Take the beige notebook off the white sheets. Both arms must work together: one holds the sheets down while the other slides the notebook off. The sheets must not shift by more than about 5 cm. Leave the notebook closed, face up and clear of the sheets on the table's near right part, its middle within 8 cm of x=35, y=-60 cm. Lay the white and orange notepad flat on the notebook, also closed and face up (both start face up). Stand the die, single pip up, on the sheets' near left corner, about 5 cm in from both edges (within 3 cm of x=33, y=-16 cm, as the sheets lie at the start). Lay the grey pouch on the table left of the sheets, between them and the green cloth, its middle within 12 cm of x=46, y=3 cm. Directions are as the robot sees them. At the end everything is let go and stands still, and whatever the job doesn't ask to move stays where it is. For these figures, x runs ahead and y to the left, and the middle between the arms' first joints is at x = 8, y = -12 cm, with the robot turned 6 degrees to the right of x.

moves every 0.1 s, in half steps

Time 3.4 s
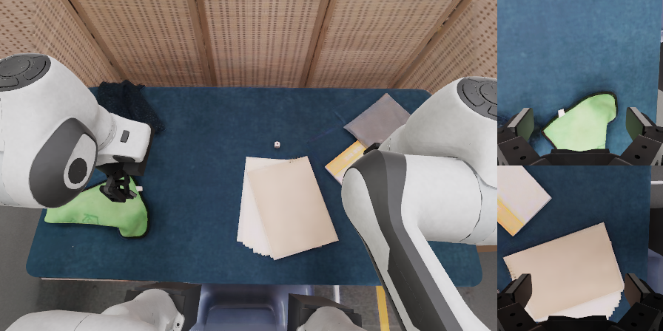C569 R559642285500600498491498400085e548556169 L434644296501600496490497401085e423556182

R526514507500506500500 L522514512500498500500
R551528513500512500500 L543526527500494500500
R575542517500516500500 L563540536500492500500
R590556519499518498500 L579552542497490499494
R596566520496518498500 L586558545496490498494
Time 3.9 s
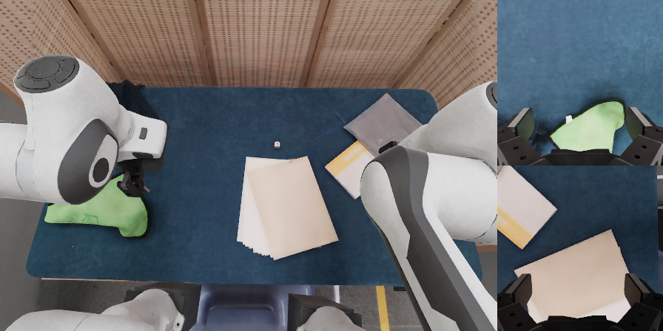C569 R568644288499600501482501402085e548554171 L440647301500600499492499400082e424554186

R593568519495516496500 L584558546494488499494
R591568520495516496500 L583554549496488498500
R591566520495514496500 L584552551495488496500
R591562520495514496500 L583550549495488496500
R593560519493514497495 L583550549495488496494
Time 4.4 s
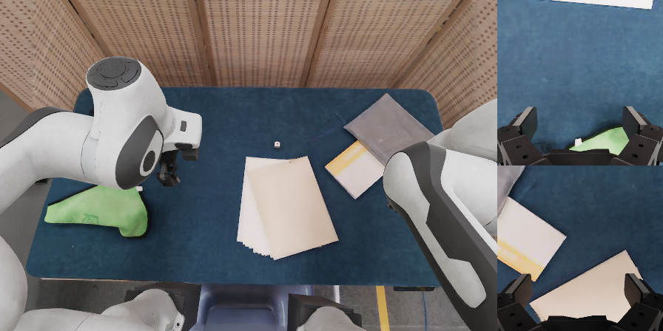C569 R583654291499600502470501405085e549551182 L454656309500600500498500400079e427549200

R595558523493514497495 L584552551496488498494
R594556525495514496495 L583552549496488498494
R598556528495514496500 L585554548495488496500
R598558528493514497500 L585554548495488496500
R597558526493514497500 L583554549496488498500
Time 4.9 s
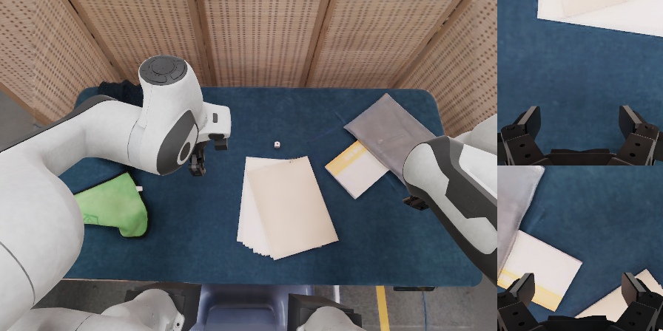C569 R599662294500600502458502409080e553548195 L467664317500600500504500400073e431548216

R598560528494514499500 L583554549496486498493
R598560528494514499500 L583556549497488499493
R595560527494514499500 L580556551497488499493
R594562528497514499500 L578556552497490502500
R592562529498516501500 L577556553498490504500
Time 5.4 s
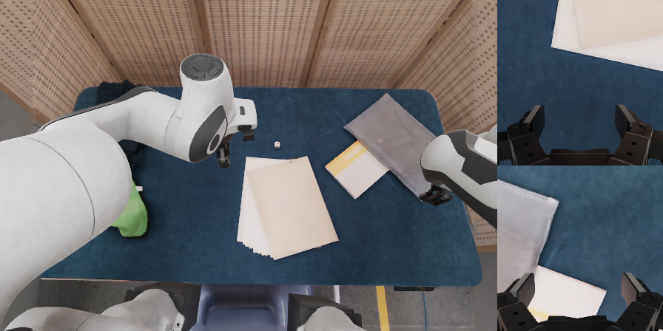C569 R616671298502600502448502415080e559549210 L481671324502600499511499401066e435550231

R590562530498516501500 L577556553499490503500
R592562529497514502494 L577558553499490503494
R592562529497514502494 L577558553499490503494
R592562529498514501495 L577558553499490503494
R593564531498514501500 L577558553499490503500
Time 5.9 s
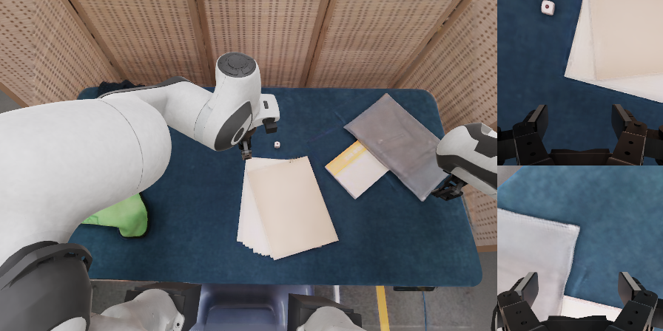C569 R631679301502600502438502422074e566552224 L494679332502600499517499401060e440555246

R593566531498516501500 L578558555499490503500
R593564531498514501500 L577558553499490503500
R595564530498514501500 L576560556501490502494
R595564530499514503500 L576560556502490503494
R589562529501514502500 L568558554502490503494
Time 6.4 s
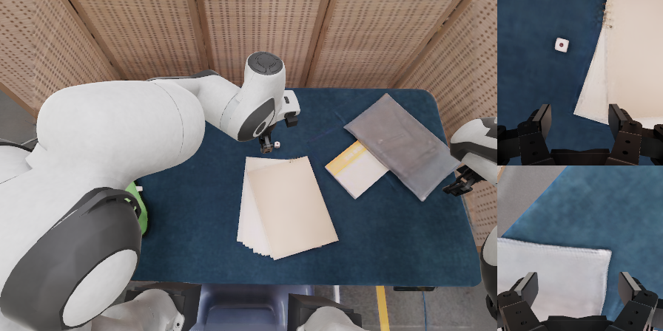C569 R647687305502600501429503430074e574559237 L508687339502600499522499403054e446563259

R570552524501510502500 L551548546500492504500
R559546522500508500500 L542542540500494504500
R549540521501506502500 L532536536502494506500
R542536521 L528532532502494506500
R540534518501504502500 L524528527502494506500
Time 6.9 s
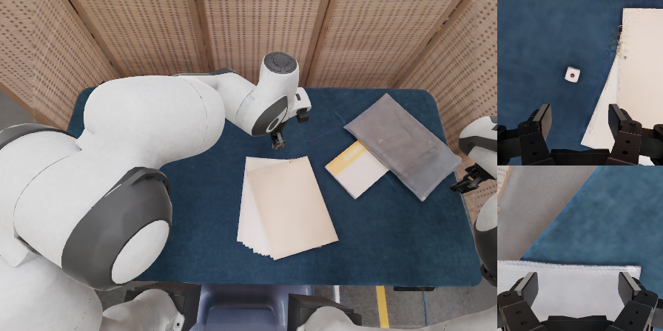C569 R657693307503600501424503435074e579564244 L517693345503600499526499403054e451569266

R534532516 L521526525500496507500
R529530515499502503500 L516524521500496507500
R524528516499502503500 L512524519500496507500
R521528515500502504500 L511522517501496509500
R520526513500504504500 L510522515501496509500
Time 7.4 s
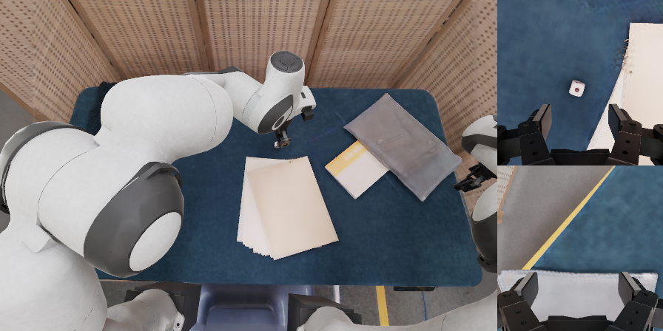C569 R661695309504600502423504436074e581567247 L520695347504600500528499404054e453572268

R518526510 L510522515501498509500
R514524508 L506518513500498507500
R507520507 L500516512500498507500
R503518508 L496514509500498507500
R500516507 L495514508500498507500
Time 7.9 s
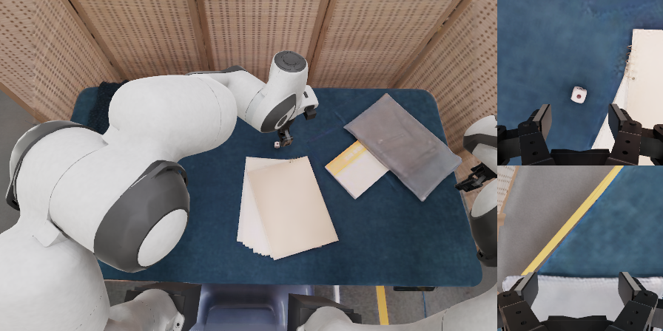C569 R663696309504600501422504437074e583569248 L522695348503600500528499404054e454574269

R500516507 L494514506500498507500
R500516507 L496514505500498507500
R502514506 L499512506502500506500
R503512505 L500508504
R504506502 L501504502
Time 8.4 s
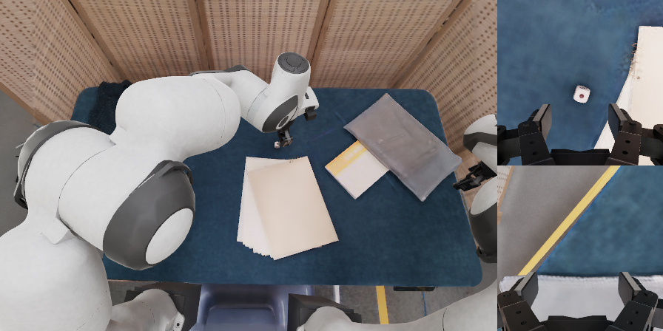C569 R663698310502600501422502438074e584570249 L521697349500600500528500404054e455575270

R500502500
hold
R497496499 L497498499
R497496499 L497498499
R497496499
R497496499
R496496498
R496496498
R496496498
R496496498
R496514498 L499504498500514500500
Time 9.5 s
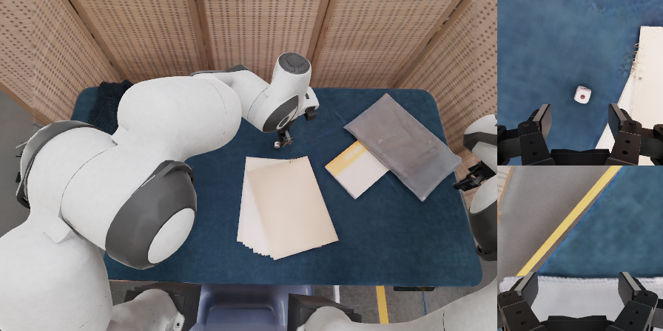C569 R664699310502600501422502437074e584571249 L521697349500600500528500404054e456576270

R496534498 L500512496500528500500
R498554497 L501518494499542498500
R500570496 L503526493499548498500
R505574497 L505536492498546497500
R508568497 L505542492497542495500
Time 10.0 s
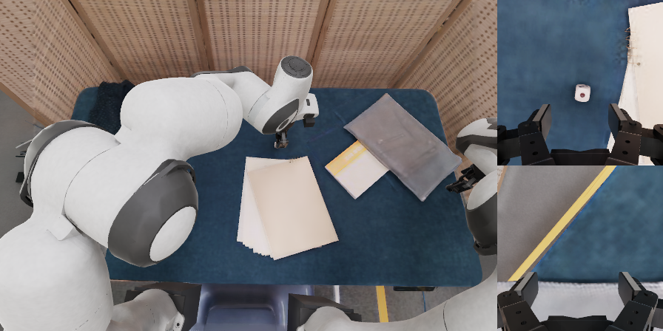C569 R662706310500600501422501437074e586573251 L521700349498600501505501400054e456577271

R509552499 L507550496497528495500
R510536501 L506550498498518494500
R511522502 L508546502500510493500
R512518504 L509540504500508493500
R512520504 L509534504500506493500
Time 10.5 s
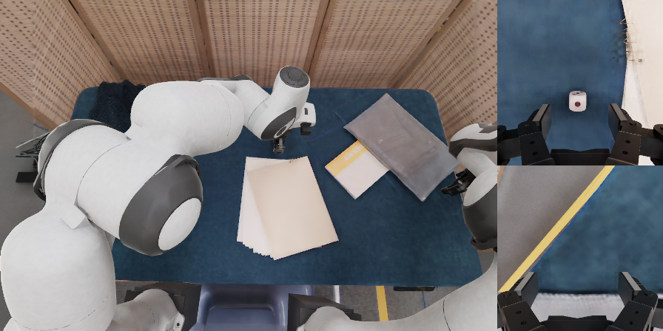C569 R662710309500600501422501437074e587576253 L521707348497600500498500400054e457580274

R512520504 L508524505500506493500
R512522504 L509522506500506493500
R512524504 L507522507501506494500
R510524505 L507522507501504494500
R510526505 L507520507501504494486
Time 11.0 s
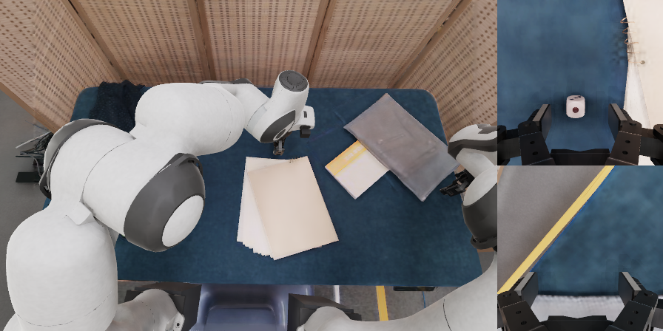C569 R662711309500600501422501437074e587576253 L521710347498600500497499400053e457581275

R512528504 L507516507501504494486
R512526504 L506512510501504494460
R513522506 L506508510501504494460
R513518506 L506508510501504494461
R513516506 L505508508500504496476
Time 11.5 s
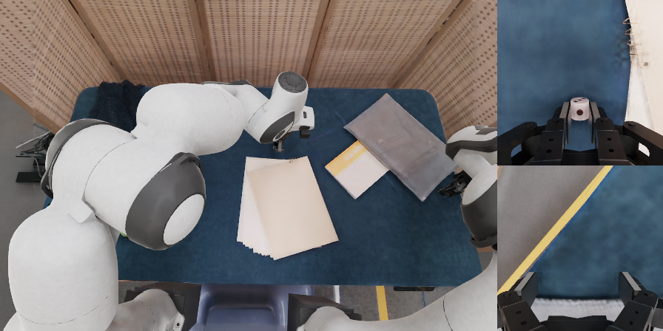C569 R661713309500600501422501437074e588577254 L521711348499600500496500400017e457582275

R513514506 L503508505500502496483
R513514506 L504506502498500497483
R512514504 L504506500498500497483
R509512504 L503506498
R507508503 L503506498
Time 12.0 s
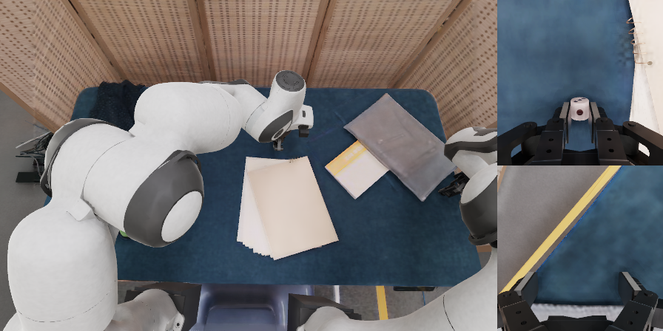C569 R663714310502600501422502437074e589578254 L521711349500600500495500400017e456582276

R502502503 L504506495
L504506495
L504506495
L504506495
L504506495
L504506495
L504506495
L504506495
L504506495
L504506495
L504506495
L504506495
L504506495
L504506495
L504506495
L504506495
L504506495
R499504498 L504476495
R499508498 L504446495
R499508498 L502444496
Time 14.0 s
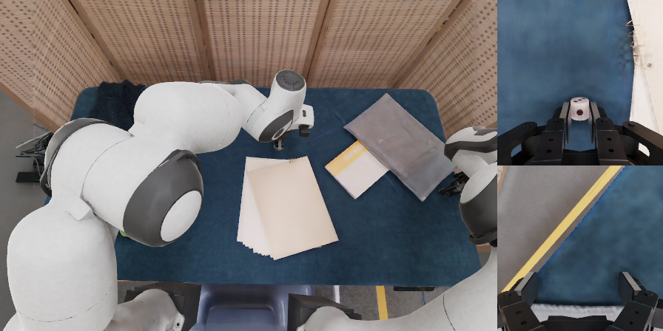C569 R663715310502600502422502437074e589579255 L522710349501600501495501400017e456582275

R499512498 L494420480
R499514498 L481402460
R499516498 L478408455
R499514498 L466422427
R500514500 L455440403
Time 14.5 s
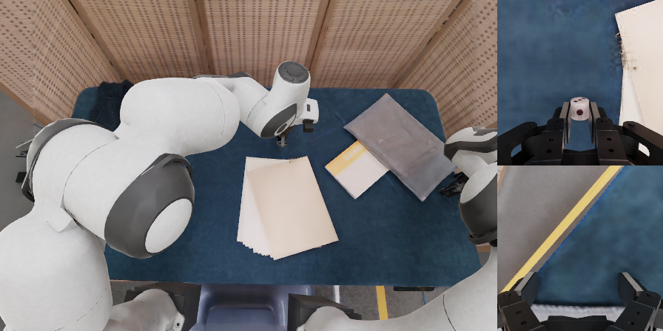C569 R663715310502600501422502437074e589579255 L523702347502600501494501400017e454577272

R500514500 L447454382496498505490
R500512500 L452460402
R500512500 L449464402
R500512500 L448464400501494502490
R500510500 L446468390501492502490
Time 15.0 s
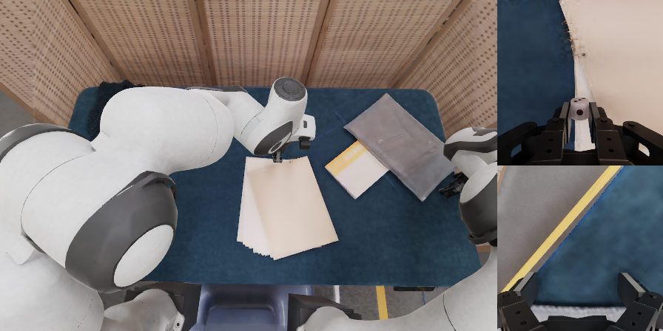C569 R663715310502600502422502437074e589579255 L519700333501600499492499400017e452569265

R500510500 L452468405501492502490
R500510500 L448466400501492502490
R500510500 L447466398503492501490
R500510500 L446466390503490501490
R500510500 L450468406503490501490
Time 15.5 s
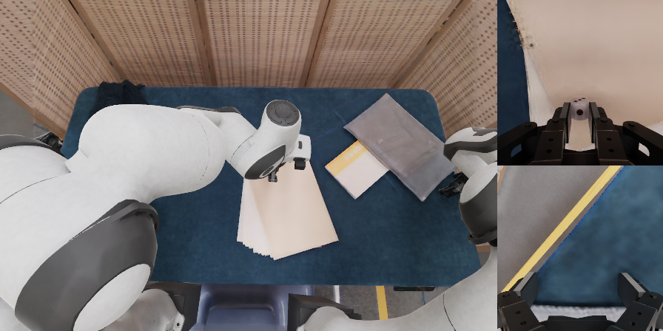C569 R663715310502600502422502437074e589579255 L514700318501600499491499400017e449562257

R500510500 L446468404501490502490
R500510500 L445468402502490503490
R500510500 L442470394504492502490
R500510500 L449470412504492502490
R500510500 L445470407504490502490
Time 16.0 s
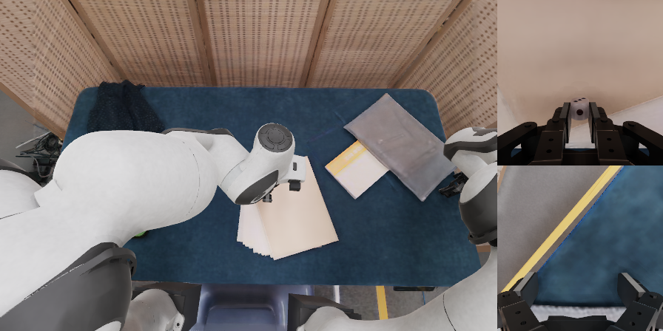C569 R663715310502600502422502437074e589579255 L510700303501600498491498400017e447557248

R500510500 L443472403504490502490
R500510500 L441474396504490502490
R500510500 L447474413504492502490
R500510500 L446474411507492503490
R500510500 L445474407507492503490
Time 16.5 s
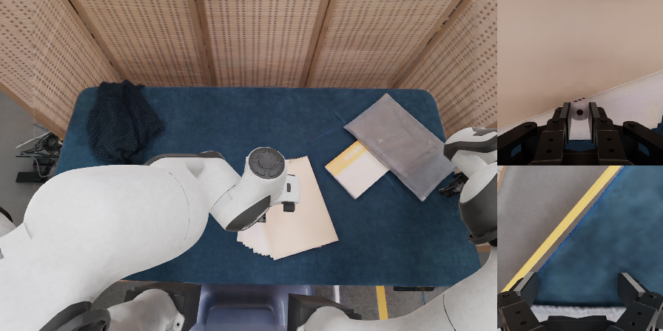C569 R663715310502600502422502437074e589579255 L505700290501600497492497400017e445553239

R500510500 L443476396506492501490
R500510500 L447476417506492501490
R500510500 L448486426507494503490
R500510500 L448496433507496503490
R500510500 L455518448506494501490
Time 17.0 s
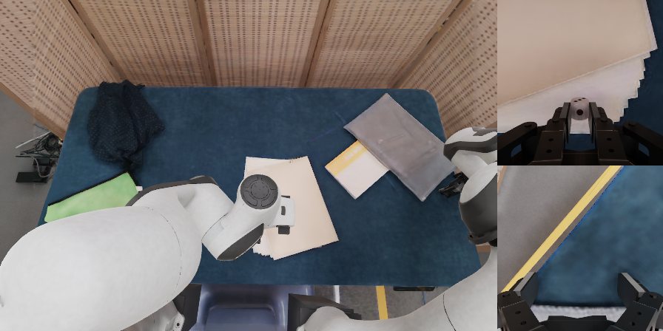C569 R663715310502600502422502437074e589579255 L501700277501600498492498400017e443551231

R500510500 L461534461506492501490
R500510500 L468534475504492502490
R500510500 L473534484502492503490
R500510500 L477528491502494503490
R500510500 L476524496502494503490
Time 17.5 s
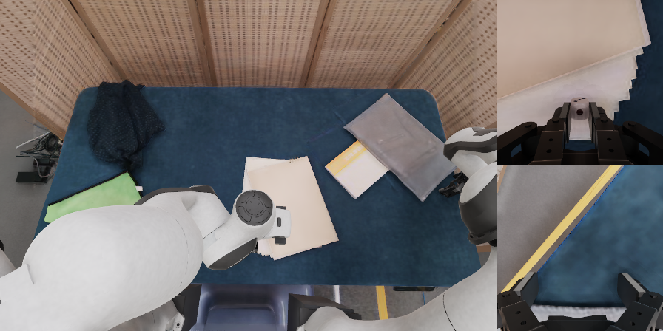C569 R663715310502600502422502437074e589579255 L500706273501600499492499400017e445552234

R500510500 L476522499502492503490
R500510500 L477520501502492503490
R500510500 L477518501502492503490
R500510500 L479518501501494502490
R500510500 L481512500501494502490
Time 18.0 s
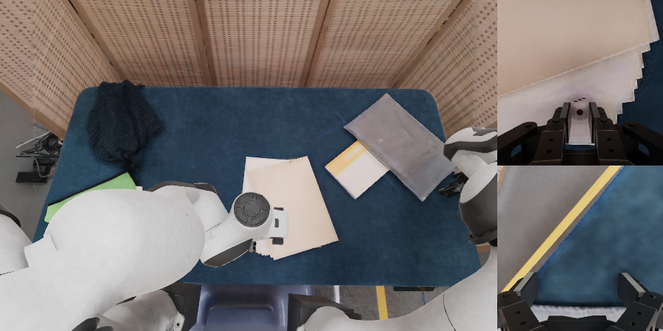C569 R663715310502600502422502437074e589579255 L499710273502600499493499400017e446553239

R500510500 L483506499502494503490
R500510500 L485502498502494503514
R500510500 L485502498502494503505
R500510500 L485502498502494503505
R500510500 L485502498502494503500
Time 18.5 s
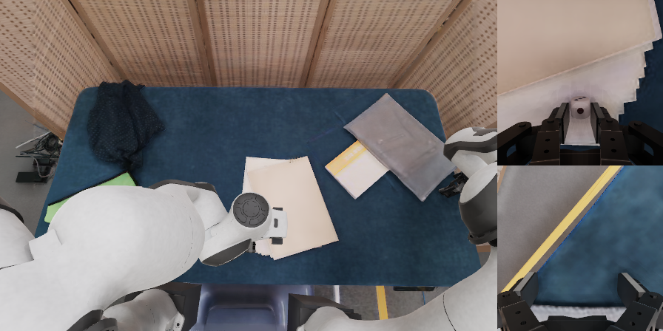C569 R663715310502600502422502437074e589579255 L498710273501600500493500400022e446554240

R500510500 L487500499
R500510500 L491498496
R500510500 L492496495
R500510500 L492496495
R500510500 L493496497
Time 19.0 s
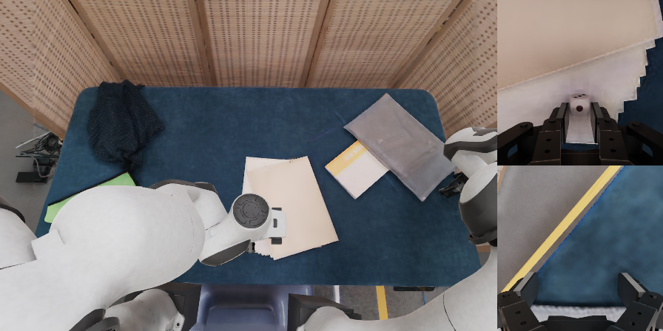C569 R663715310502600502422502437074e589579255 L497711273500600500495500400022e447554240

R500510500 L494496499
R500510500 L496494500500500500518
R500510500 L497494502500500500518
R500510500 L497494502500500500518
R500510500 L497494502500500500505
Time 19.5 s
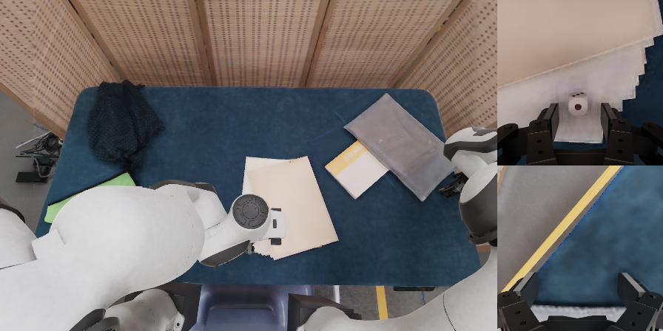C569 R663715310502600502422502437074e589579255 L497711272500600500495500400040e447554240

R500510500 L497494502
R500510500 L497494502
R500510500 L497496502
R500510500 L497496499
R500510500
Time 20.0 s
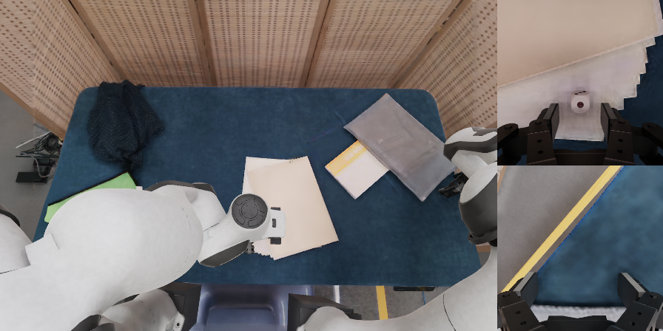C569 R663715310502600502422502437074e589579255 L497710273501600500496500400040e446553239

R500510500
R500510500
R500510500 L500502500500500500505
R500510500 L500502500500500500505
R500510500 L501502502500500500505
